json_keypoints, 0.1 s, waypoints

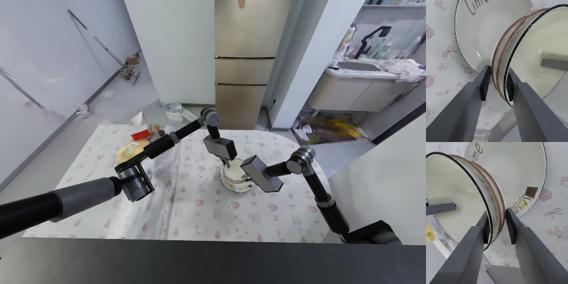R 446 -141 126, 28 33 -90, -58 -69 -43, 18. L 517 -54 127, -27 -32 -91, -58 -70 42, 17. Base. Camera 144 2 775, 63 2 -78, 2 -100 -1
{"right": {"points": [413.3, -180.1, 234.4, 457.4, -127.6, 134.1, 435.5, -153.9, 117.9]}, "left": {"points": [549.4, -15.8, 236.1, 506.0, -66.8, 134.8, 527.5, -40.9, 119.3]}, "base": [0.0, 0.0, 0.000]}

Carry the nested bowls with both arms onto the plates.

{"right": {"points": [417.5, -184.5, 233.9, 459.6, -133.4, 132.5, 441.1, -156.0, 118.6]}, "left": {"points": [552.8, -19.7, 235.6, 511.2, -69.4, 133.3, 530.2, -46.3, 119.7]}, "base": [-0.5, -0.1, 0.000]}
